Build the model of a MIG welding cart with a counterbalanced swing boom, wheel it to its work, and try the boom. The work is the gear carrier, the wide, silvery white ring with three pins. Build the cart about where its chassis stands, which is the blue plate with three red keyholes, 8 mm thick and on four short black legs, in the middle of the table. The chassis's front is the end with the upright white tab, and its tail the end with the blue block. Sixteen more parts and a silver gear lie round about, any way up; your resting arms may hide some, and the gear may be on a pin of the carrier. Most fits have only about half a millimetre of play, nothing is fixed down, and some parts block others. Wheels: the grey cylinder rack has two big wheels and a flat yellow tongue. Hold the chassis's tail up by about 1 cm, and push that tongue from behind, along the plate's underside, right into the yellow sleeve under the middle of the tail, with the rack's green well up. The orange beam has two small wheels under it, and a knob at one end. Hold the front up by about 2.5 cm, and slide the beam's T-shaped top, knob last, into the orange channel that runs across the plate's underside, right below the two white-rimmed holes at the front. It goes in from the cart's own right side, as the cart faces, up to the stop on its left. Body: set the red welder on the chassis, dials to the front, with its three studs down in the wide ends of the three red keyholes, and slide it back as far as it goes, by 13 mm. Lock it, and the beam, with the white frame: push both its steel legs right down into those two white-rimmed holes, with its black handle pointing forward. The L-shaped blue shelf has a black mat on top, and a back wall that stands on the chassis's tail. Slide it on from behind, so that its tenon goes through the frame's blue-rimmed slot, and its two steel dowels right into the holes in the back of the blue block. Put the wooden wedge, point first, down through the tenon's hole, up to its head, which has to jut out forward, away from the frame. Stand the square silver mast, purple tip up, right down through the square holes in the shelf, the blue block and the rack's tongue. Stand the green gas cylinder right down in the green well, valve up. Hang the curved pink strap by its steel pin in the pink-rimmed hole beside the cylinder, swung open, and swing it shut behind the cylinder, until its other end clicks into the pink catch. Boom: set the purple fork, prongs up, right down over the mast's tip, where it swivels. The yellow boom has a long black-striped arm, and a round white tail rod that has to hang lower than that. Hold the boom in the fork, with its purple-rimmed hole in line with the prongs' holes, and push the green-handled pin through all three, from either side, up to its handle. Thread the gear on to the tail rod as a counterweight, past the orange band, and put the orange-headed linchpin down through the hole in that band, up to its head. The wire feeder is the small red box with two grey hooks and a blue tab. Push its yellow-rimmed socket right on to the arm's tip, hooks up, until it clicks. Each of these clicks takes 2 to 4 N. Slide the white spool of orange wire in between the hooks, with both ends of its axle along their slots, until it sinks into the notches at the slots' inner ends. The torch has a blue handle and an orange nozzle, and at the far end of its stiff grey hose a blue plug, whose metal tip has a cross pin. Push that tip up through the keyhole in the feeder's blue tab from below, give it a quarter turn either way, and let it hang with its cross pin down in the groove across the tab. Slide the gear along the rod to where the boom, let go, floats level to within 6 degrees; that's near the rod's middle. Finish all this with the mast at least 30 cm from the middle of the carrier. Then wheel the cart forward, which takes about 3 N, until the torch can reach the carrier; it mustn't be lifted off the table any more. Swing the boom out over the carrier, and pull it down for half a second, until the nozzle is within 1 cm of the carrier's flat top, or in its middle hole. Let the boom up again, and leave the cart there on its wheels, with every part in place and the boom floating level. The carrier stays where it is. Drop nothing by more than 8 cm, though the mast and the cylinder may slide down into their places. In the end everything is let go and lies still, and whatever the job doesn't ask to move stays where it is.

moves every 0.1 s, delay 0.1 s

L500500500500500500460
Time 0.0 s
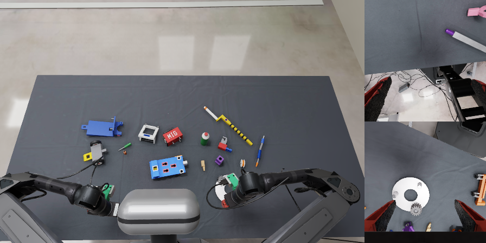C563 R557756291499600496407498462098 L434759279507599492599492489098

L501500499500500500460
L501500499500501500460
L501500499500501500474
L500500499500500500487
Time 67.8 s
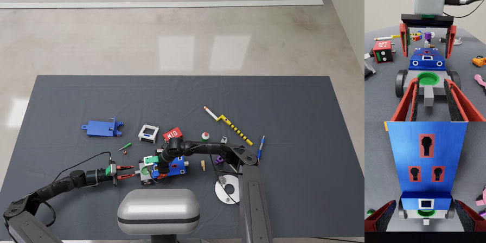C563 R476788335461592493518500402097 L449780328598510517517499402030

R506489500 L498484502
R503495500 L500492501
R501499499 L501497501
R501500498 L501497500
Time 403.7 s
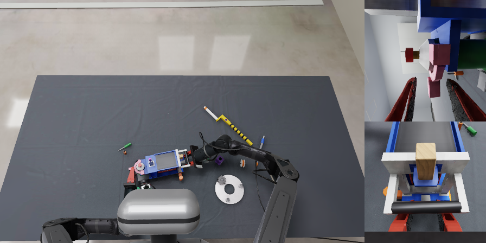C563 R506787341431571487481500598036 L449772328500512599500599488037

R513488504501498499500 L498500494500505499500
R513488503501497499500 L499500494500505500500
R514489503 L499501493499505500500
R514489504501498499500 L499500493499505499500
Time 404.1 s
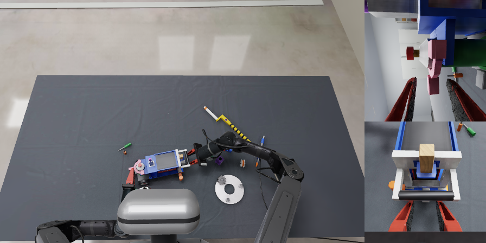C563 R510783342432572485478500598036 L449772326507511599500599489037

R512490503 L499500494500505499500
R512491503501497499510 L498500495500504499500
R514493503501495498510 L498501494500504499500
R515493504501494497506 L499500494500505499500
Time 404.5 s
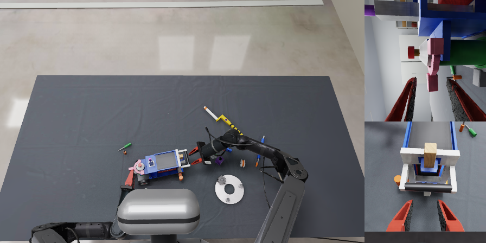C563 R514780342434573482474499596043 L450771324513511599500599489037

R516492506501495497500 L499501494499505500500
R516492505501496498500 L499500494499505500500
R516493505502496498500 L500500494500505499500
R512495505501497499500 L499500495500503499500
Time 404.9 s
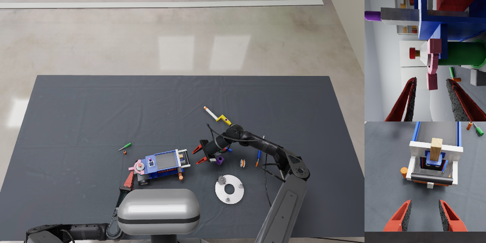C563 R520778343438575478466499594046 L450771323519511597500599489037

R512496505501497498508 L498501496499502500500
R514497504501496498508 L500500496499503499500
R516497505502494498505 L500500496500504499500
R517497505502495497500 L500500496500503500500
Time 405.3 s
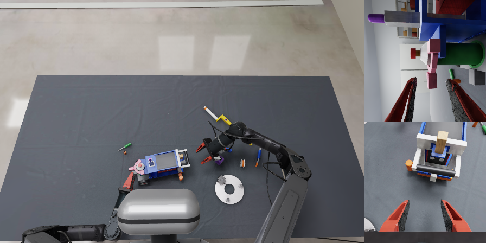C563 R524777343441577475459498591053 L450771322523511597500599489037

R517497505501495497500 L499500496500503500500
R516497505501495498500 L500500496499503499500
R515498505501495498500 L499500497
R515499504502495498500 L500500498
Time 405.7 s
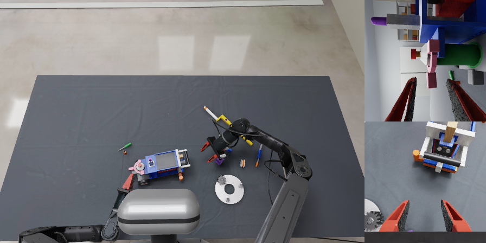C563 R531776344446579472452498588053 L450771321526511596500599489037

R516500505502495498500
R516501504501494497500 L501500498
R516501505501494497500
R514500505502495498500
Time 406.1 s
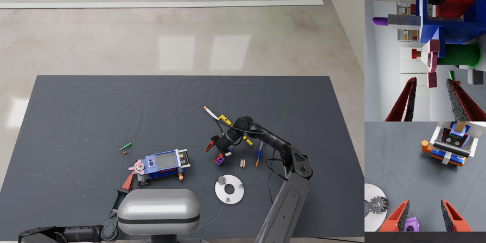C563 R537777345451581469445499583053 L450771320527511596500599489037

R513502505502495498500
R513503504502495497500
R513504504501495497500
R511503503501495498500
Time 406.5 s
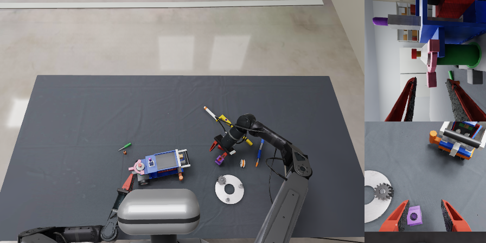C563 R543778346456584467439499579053 L450771320527511596500599489037

R510503504501496498500
R509503503501497498500
R508503503501497499500
R507503502501497499500
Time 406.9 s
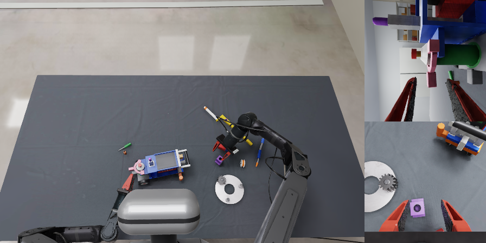C563 R546779347460585465434500575053 L450771320527511596500599488037

R506502503501497499500
R505502502501497499500
R505503502
R505503502501498499500
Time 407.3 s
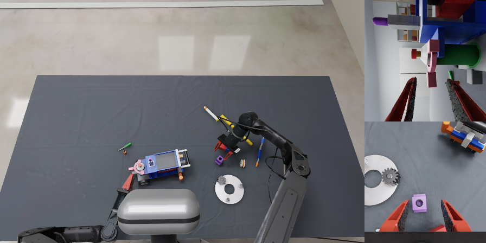C563 R549780347462586465431499573053 L450771320527511596500599488037

R505503502
R504503501
R503503501500498499500
R504503501
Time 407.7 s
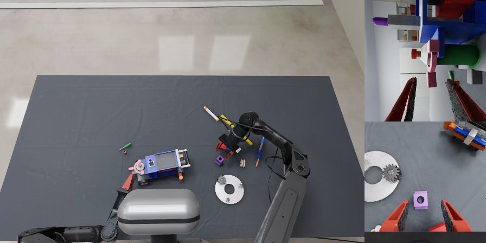C563 R550781348463586465430499572053 L450771320527511596500599488037

R502503501
R502502501
R503502501500499499500
R503502501
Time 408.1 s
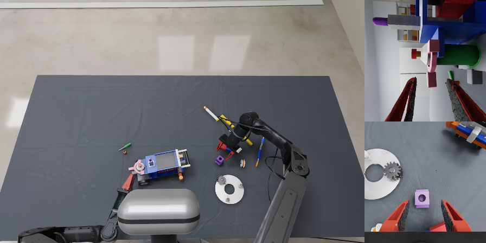C563 R551782348464586464429500571053 L450771320527511596500599488037

R502502501501498499500
R502502501
R502502501
R503502501
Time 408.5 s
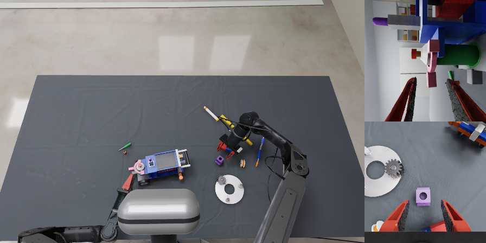C563 R552782348466587465428500570053 L450771320527511596500599488037

R503502501500499499500
R503502501
R502502501
R502502501500499500500
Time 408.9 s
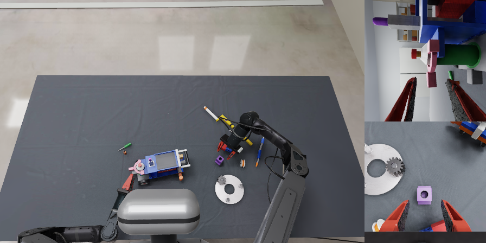C563 R553783348466587464428500569053 L450771320527511596500599488037

hold
hold
hold
hold
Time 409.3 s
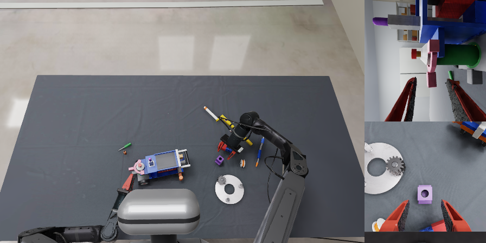C563 R553783348467587464427500569053 L450771320527511596500599488037

R498505498
R496510495
R494513493500499499500
R494510494
R494510495
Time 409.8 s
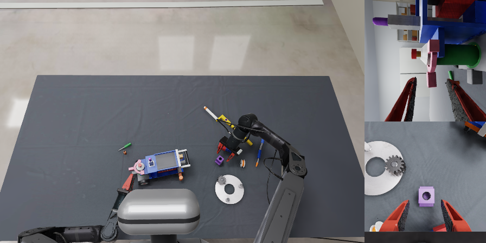C563 R553787347468587464427501568053 L450771320527511596500599488037

R494512495
R493513494
R494510495
R495506496
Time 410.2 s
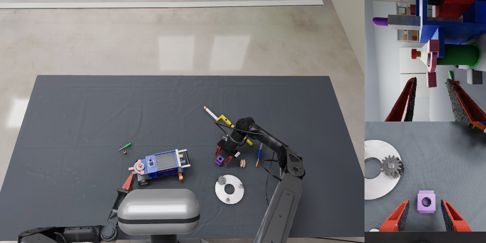C563 R551791345468587463427502568053 L450771320527511596500599488037

R497505497
R497503498
R498501499
R498500500501500501460
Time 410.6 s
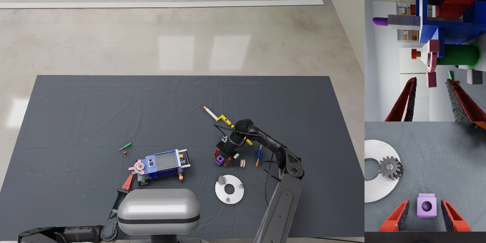C563 R550793344468587463426502568053 L450771320527511596500599488037

R498500500501500501460
R500500500500500500460
R500500500500500500473
R500500500500500500473
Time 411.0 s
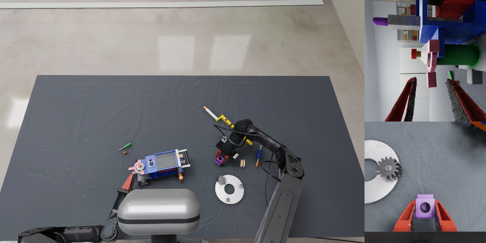C563 R550793344468587464426501568028 L450771320527511596500599488037

R501500500500500500473
R501495500
R500491500
R499481500
R501472502
R501465502
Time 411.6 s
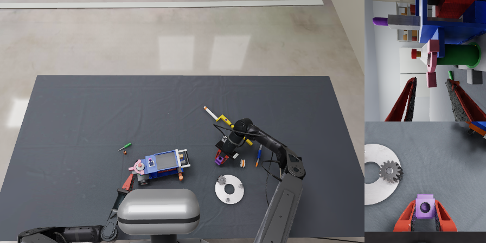C563 R549789344468587463426501567028 L450771320527511596500599488037

R502464501
R501477501
R501491501
R500498499
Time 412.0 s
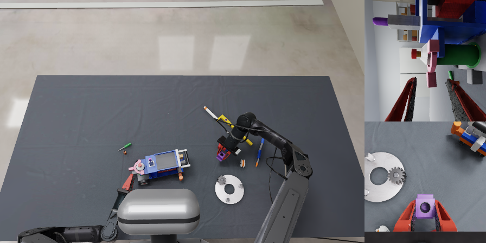C563 R549779345468588464426500567028 L450771320527511596500599488037

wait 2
R496495499502500502490 L497499501497500500500
R492491499505500503490 L494499501494500499500
R490489499507500503490 L491497502494500498500
R491488500507499503490 L491495503494499499511
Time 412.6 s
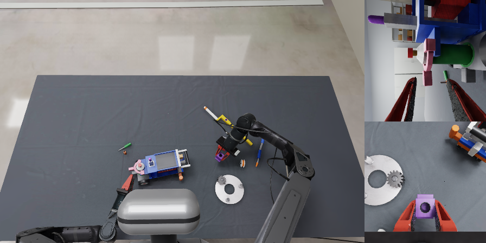C563 R547777343466588467426496567028 L449772319528517595502598482037

R491488500507499503490 L491495503494499499511
R490489500508500503490 L493494503494499498507
R490489500508500504490 L492495503493499498500
R492490500507499503490 L493494504494499499500
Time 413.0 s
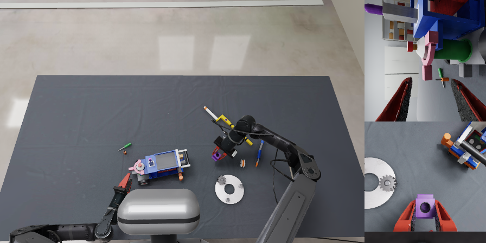C563 R542773343462589475426487566028 L447771319528526592505596471048

R492490500507499503490 L492494504495498499505
R489489500508499504490 L493494504494498498505
R489489500508500504490 L494494503493499498500
R489489500508500503490 L493493504493499498500
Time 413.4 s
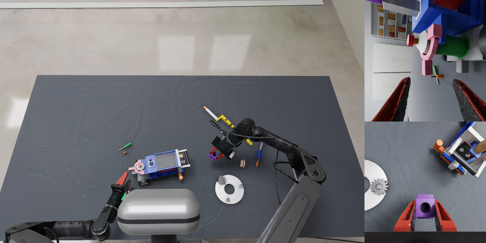C563 R538770342457589483426477563028 L445771320528535590508592462052

R491491500507500503490 L493494504495498499500
R490491500508499503490 L493494504495498499500
R490490500508499504490 L495495503493498498500
R488489499508499504490 L494493504493498498500
